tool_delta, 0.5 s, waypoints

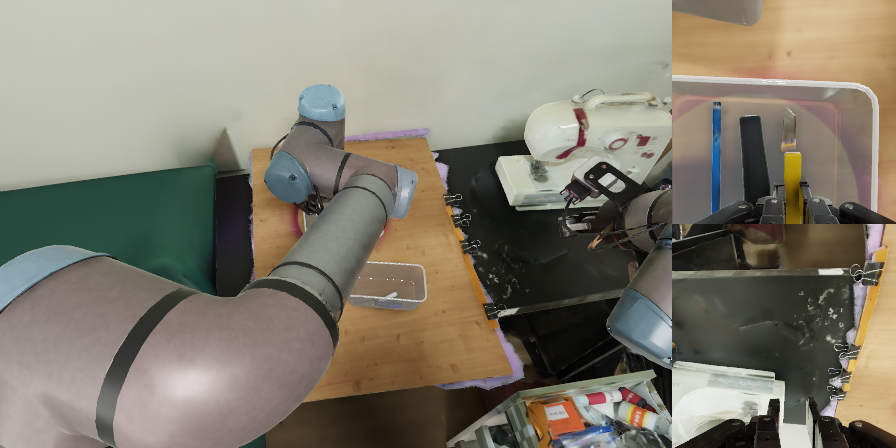R 396 557 399, 2 81 58, -99 10 -11, 25. L -19 742 541, 0 100 0, -99 0 -13, 13. Camera 785, 1 82 58, 100 -1 0

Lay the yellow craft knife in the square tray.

R500500500500500499501 L500500500500500500513
